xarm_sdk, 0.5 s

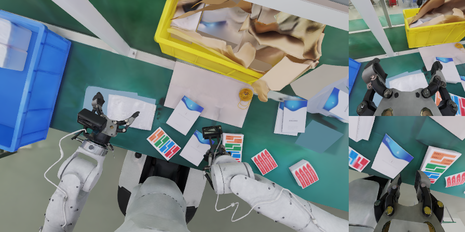R 244 -141 74, 1 -1 -100, 41 -91 1, 36. L 349 237 207, 94 -16 -29, -17 -98 -1, 120. Camera 408 65 782, -10 -1 -100, 28 -96 -1
right.set_servo_cartesian([243.5, -141.4, 74.5, 179.3, -0.3, 24.2])
right.set_gripper_position(253)
left.set_servo_cartesian([348.8, 237.4, 207.3, -177.6, -73.4, -12.3])
left.set_gripper_position(850)

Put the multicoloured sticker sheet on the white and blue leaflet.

right.set_servo_cartesian([232.3, -67.6, 71.7, 179.3, -0.4, 41.2])
right.set_gripper_position(258)
